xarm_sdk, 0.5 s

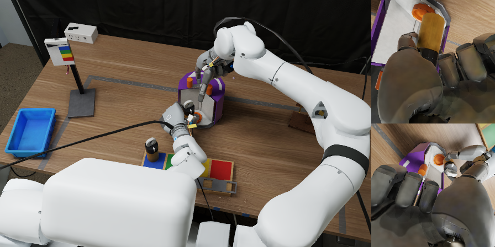R 577 -36 240, -32 1 -95, -94 -16 31, 94, tips -35 -103 244, -33 -217 244, -3 -139 141, 17 -141 135, 35 -148 125. L 594 16 83, 56 -27 -78, 44 90 0, 38, tips -62 142 224, -62 192 226, -30 149 127, -9 151 124, 10 157 116. Camera -168 -104 1093, 58 10 -81, 17 -98 0
right.set_servo_cartesian([576.6, -36.2, 240.1, 161.9, 3.4, -81.2])
right.set_gripper_position(838)
right.move_thumb(-35.1, -103.1, 243.7)
right.move_index(-33.3, -217.0, 244.4)
right.move_middle(-3.2, -139.2, 141.4)
right.move_ring(16.9, -140.9, 134.9)
right.move_little(34.9, -147.6, 124.7)
left.set_servo_cartesian([593.6, 16.2, 83.4, 179.9, 38.8, 153.8])
left.set_gripper_position(329)
left.move_thumb(-62.0, 142.1, 223.8)
left.move_index(-61.8, 191.9, 225.6)
left.move_middle(-30.0, 149.4, 127.3)
left.move_ring(-9.1, 151.3, 124.2)
left.move_little(10.4, 157.1, 116.0)

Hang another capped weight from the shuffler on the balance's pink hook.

right.set_servo_cartesian([576.6, -36.3, 240.1, 161.9, 3.4, -81.3])
right.set_gripper_position(848)
right.move_thumb(-35.1, -103.4, 243.8)
right.move_index(-33.2, -216.7, 244.5)
left.set_servo_cartesian([560.6, 75.1, 132.1, 179.6, 39.3, 150.8])
left.set_gripper_position(0)
left.move_ring(-9.1, 151.4, 124.1)
